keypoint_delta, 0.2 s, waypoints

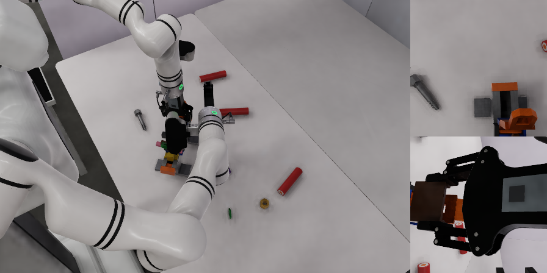R 4 729 667, -3 36 93, -1 -93 36, 28. L -80 802 623, 3 100 9, 97 0 -26, 42. Camera 935, 0 82 57, 100 0 0

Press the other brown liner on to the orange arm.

R500500500499496502499504499 L500498500491500503514501496
